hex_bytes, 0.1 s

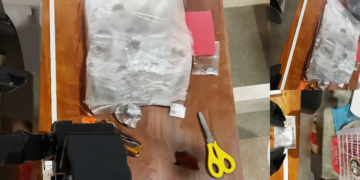R -155 893 112, -33 94 3, -6 -5 100, 45. L -217 826 301, 49 85 16, 32 0 -95, 82. Camera 917, 0 96 27, 100 0 0

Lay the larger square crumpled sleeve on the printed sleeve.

8087EA81980E8118088F1800800800800800800001
